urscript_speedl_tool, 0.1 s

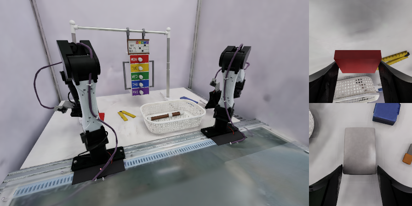R 363 401 877, -66 48 57, 66 2 75, 56. L -320 379 681, 6 98 17, -21 -15 97, 62. Camera 456, 0 40 91, 100 0 0

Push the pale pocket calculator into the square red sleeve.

speedl(in_tool([0.003, 0.002, -0.002, 0.00, 0.00, 0.00]), a=5) # right
rq_move(211) # right
speedl(in_tool([-0.031, 0.011, -0.037, -0.30, 0.23, 0.59]), a=5) # left
rq_move(192) # left
